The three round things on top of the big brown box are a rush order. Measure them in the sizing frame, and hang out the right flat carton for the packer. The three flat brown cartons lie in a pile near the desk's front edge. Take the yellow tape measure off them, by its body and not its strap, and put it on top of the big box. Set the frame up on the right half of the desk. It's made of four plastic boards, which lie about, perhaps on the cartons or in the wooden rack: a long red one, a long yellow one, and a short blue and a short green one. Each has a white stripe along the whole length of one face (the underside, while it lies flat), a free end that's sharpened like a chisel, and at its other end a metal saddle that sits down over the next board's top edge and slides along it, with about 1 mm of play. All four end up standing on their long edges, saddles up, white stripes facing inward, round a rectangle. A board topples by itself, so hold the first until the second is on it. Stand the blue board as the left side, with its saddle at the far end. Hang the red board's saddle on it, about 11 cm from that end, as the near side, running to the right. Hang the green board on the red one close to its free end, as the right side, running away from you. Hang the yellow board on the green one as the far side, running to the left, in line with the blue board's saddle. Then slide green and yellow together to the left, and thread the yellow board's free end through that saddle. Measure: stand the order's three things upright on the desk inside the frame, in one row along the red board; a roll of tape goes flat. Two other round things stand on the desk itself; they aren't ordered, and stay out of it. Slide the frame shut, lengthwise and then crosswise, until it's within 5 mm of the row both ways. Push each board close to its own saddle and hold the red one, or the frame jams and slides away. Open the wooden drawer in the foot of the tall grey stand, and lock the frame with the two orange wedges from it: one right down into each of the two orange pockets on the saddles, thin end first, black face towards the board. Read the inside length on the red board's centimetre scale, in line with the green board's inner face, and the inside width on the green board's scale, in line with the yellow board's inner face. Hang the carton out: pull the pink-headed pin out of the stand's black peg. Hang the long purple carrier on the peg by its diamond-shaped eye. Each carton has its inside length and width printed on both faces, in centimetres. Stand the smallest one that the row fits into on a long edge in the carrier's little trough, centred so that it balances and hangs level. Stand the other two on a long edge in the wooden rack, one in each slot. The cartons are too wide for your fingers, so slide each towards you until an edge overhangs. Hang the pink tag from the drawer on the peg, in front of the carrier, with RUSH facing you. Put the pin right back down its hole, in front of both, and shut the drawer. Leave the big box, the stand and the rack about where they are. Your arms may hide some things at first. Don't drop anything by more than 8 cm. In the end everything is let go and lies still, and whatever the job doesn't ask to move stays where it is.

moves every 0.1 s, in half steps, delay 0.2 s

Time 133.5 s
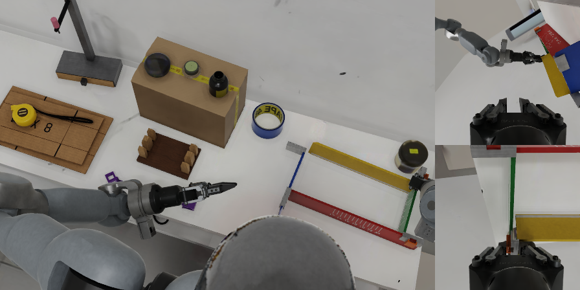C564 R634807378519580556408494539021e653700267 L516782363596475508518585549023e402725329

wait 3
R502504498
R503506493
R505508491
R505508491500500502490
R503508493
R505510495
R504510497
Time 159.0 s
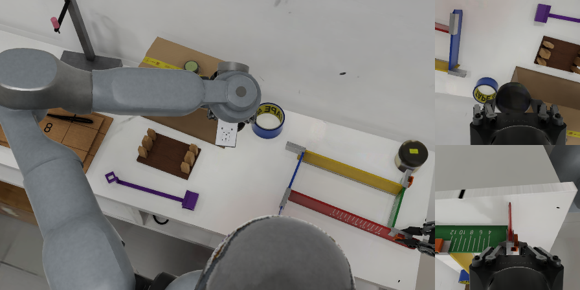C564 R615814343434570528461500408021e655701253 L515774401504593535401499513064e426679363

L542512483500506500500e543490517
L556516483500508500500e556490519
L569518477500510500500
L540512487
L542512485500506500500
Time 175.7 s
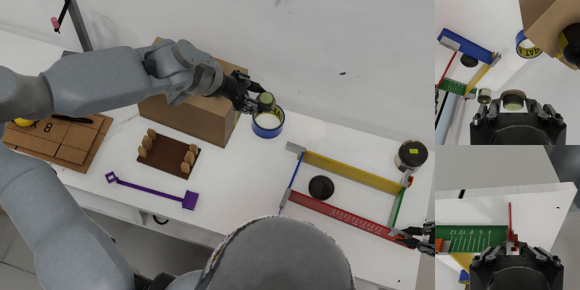C564 R615814343434570528461500408021e655701253 L535767410569571517477499597046e410679353

L539516477500508500500e521516517
L539514475500510500500e523518517
L550518472500512500500
L562522459500516500500
L541514475500510500500
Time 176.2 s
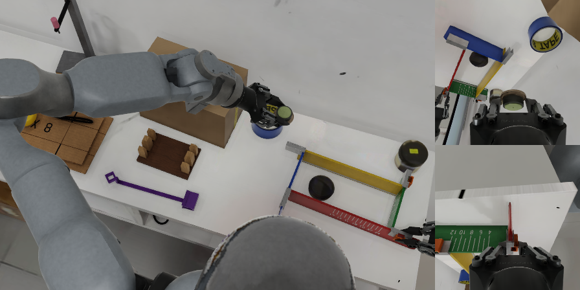C564 R615814343434570528461500408021e655701253 L547772402570571510487499599046e417681358

L539514477500510498500
L550518472500514498500
L560524460500516500500
L541514477500510500500
L541516479500510500500e533522515
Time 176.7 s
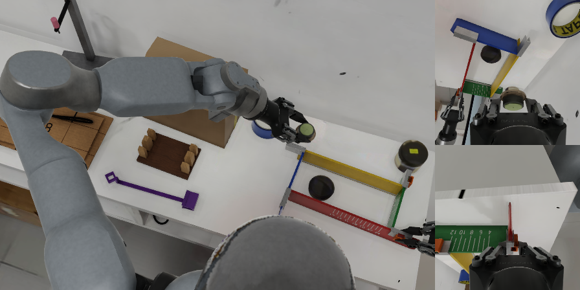C564 R615814343434570528461500408021e655701253 L560777393571571501499499600046e428683364

L550520474500514500500e543526517
L560526460498516500500
L541516479500510500500
L540518481500510500500
L546526474500514500500
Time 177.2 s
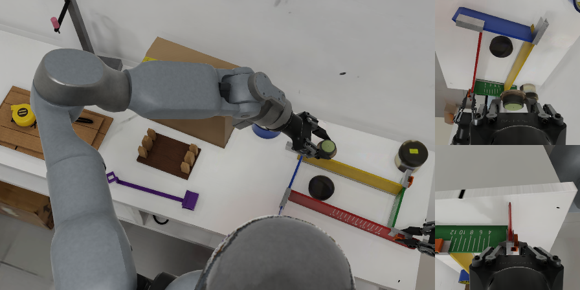C564 R615814343434570528461500408021e655701253 L572782385570571493511500599046e439688369

L557532462500516498500
L537522478500510500500
L533528480498510500500
L543534477500512500500
L551542465500514500500
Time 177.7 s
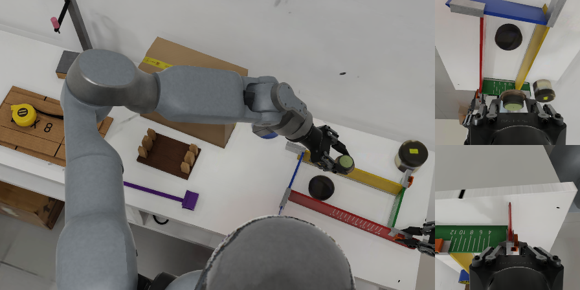C564 R615814343434570528461500408021e655701253 L583787378569571485522500598046e451692371

L533528478500510500500
L532530483498508500500
L539540479500510500500e550536496
L549548466500514500500e562544492
L533530480498508500500
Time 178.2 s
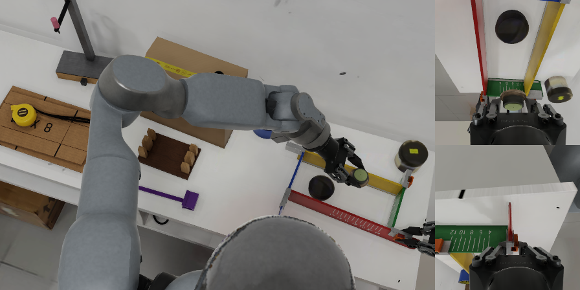C564 R615814343434570528461500408021e655701253 L593796372567571478532500595046e463697372

L522534496500504500500
L518550497500504498500
L511564492
L504564499
L501556506
